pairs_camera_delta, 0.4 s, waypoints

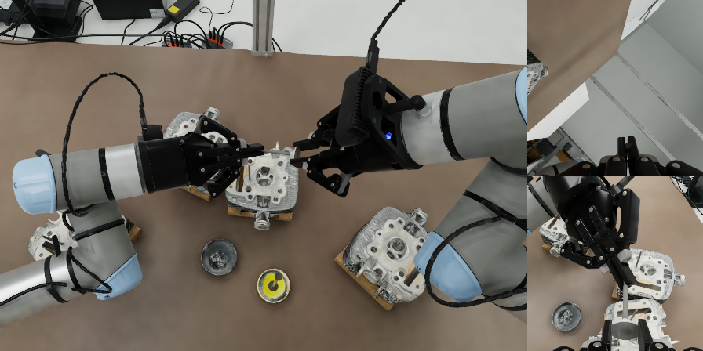R 56 -32 508, -65 8 75, 23 -93 30, 25. L -14 -41 540, 93 -18 31, -5 -93 -37, 6. Camera 846, 3 -40 -92

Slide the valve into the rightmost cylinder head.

R: position x=+0 y=+0 z=+0 rotation rx=+0.0 ry=-0.1 rz=+0.2 grip=-25 | L: position x=+0 y=+0 z=+1 rotation rx=-0.4 ry=-0.1 rz=-0.4 grip=+38
